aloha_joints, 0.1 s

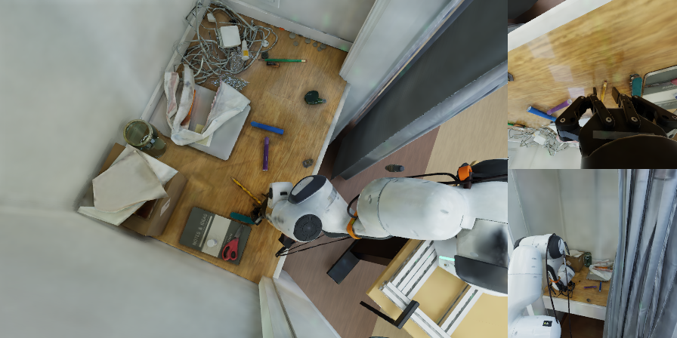R joints 37 38 -9 -116 -59 172 86, 555 330 23, 42 0 -91, -2 100 -1, 40. Camera 498 421 1102, 13 -14 -98, -73 -68 0
[0.638, 0.659, -0.155, -2.033, -1.025, 2.999, 1.508, 0.46]

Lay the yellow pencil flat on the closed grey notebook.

[0.644, 0.691, -0.163, -2.001, -1.028, 3.007, 1.519, 0.45]
